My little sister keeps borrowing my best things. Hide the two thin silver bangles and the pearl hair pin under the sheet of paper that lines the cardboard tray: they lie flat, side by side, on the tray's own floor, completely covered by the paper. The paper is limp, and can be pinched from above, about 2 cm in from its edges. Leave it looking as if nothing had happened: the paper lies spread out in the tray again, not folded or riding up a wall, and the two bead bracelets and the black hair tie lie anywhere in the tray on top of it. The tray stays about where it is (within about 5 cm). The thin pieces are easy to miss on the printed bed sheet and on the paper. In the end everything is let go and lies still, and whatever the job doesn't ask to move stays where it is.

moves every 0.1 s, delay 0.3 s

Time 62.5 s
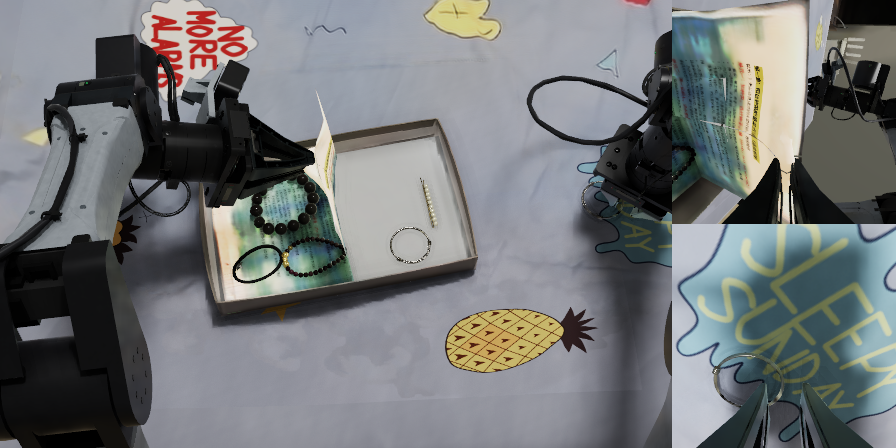C565 R573710350499600506583504445023 L485679350590542513541410512008

R499513499497500501500
R498513499497499500500
R498512499497499500500
R499507499
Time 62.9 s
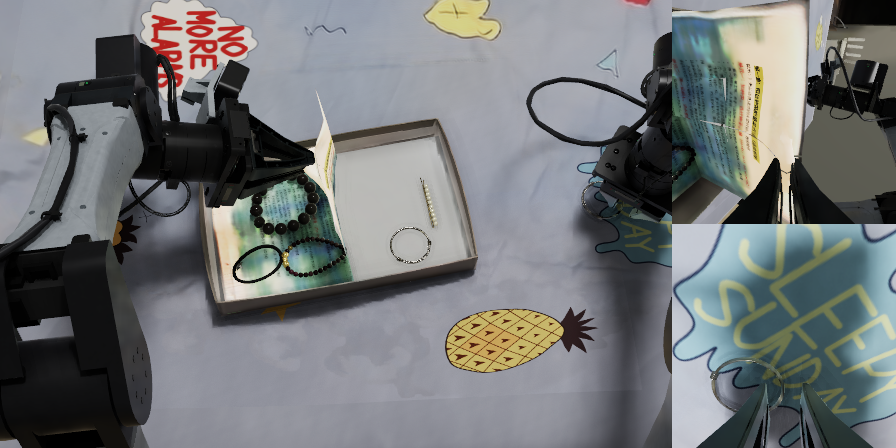C565 R573711351499600506583504445023 L485679350590542513541410512008

R499506499
R498506499
R498506499
R498506499498500501477
R498506499498500501477
R498506498498500501491
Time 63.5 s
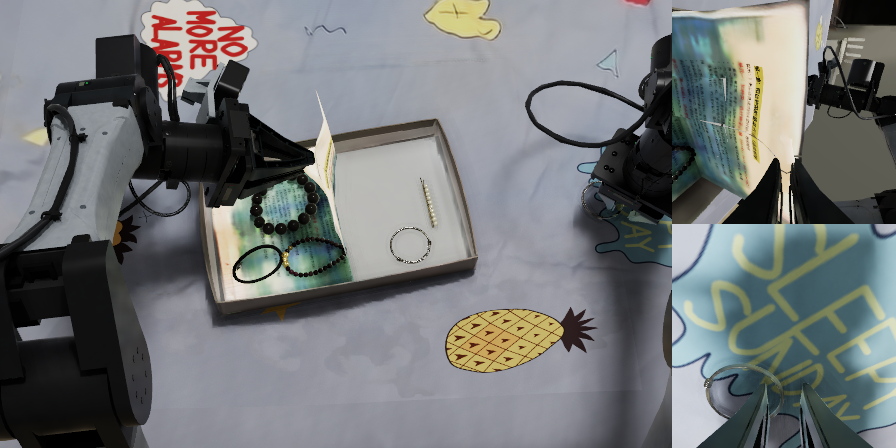C565 R573713350499600505583504445023 L485679350590542513541410512008

R498506498
R498506498
R498506498
R498506498
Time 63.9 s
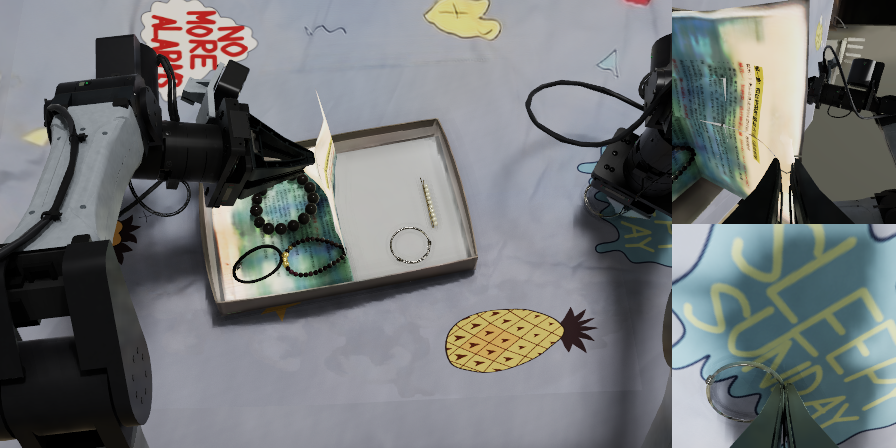C565 R573713351499600505583503445003 L485679350590542513541410512008

R498506498
R498506498
R498506498
R498506498
R498506498
R498506498
R498506498
R499489499
R500473500499500500498
R496451500499505500498
R492432500499510500498
R477439498498513500498
R463453495497514500498
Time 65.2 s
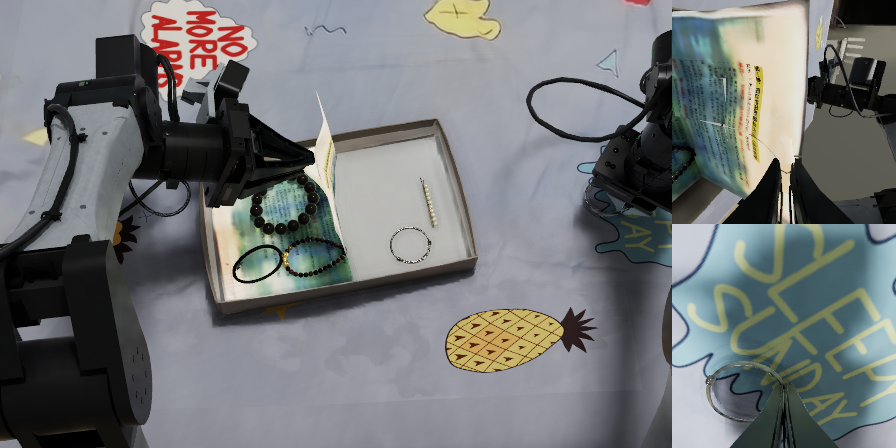C565 R573711351499600504583503444003 L485679350590542513541410512008

R454468490495515500498
R453476491496515500498
R457479496498516499498
R460484497499516498498
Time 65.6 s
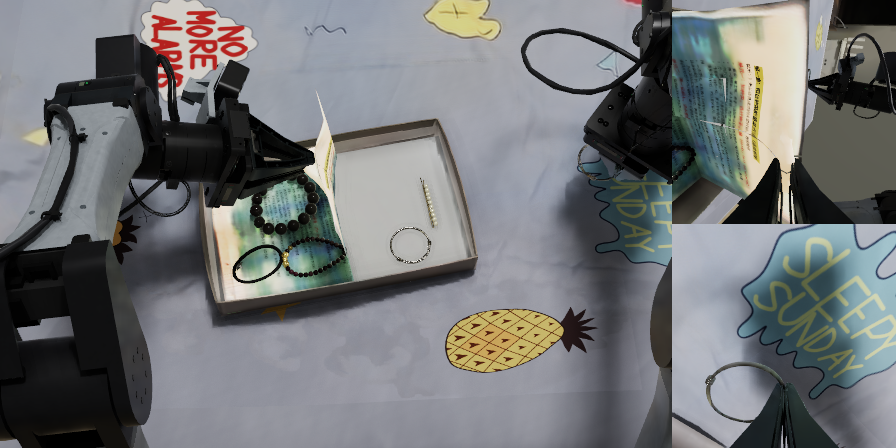C565 R566698354499600503577503437003 L485679350590542513541410512008

R473487497499513498498
R473490499499513498498
R471492500498514498498
R464493501498514498498
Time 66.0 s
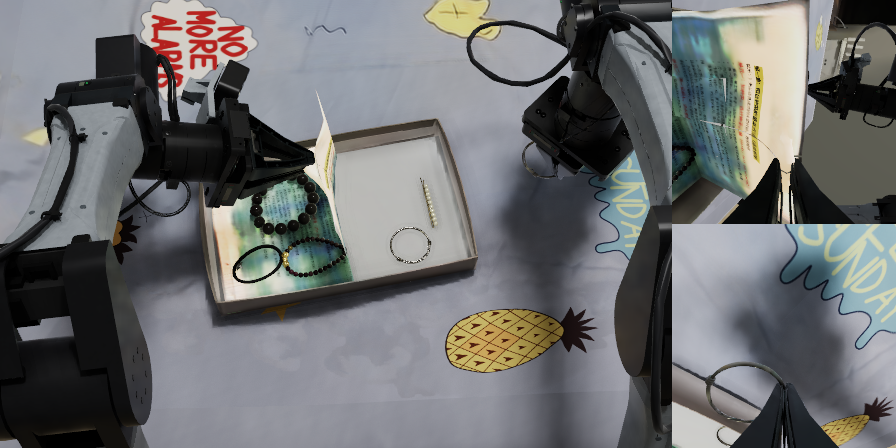C565 R548694354498600501569502428003 L485679350590542513541410512008

R470493499499510498498
R470493498498511498498
R470492499498513498498
R464492502498514498498
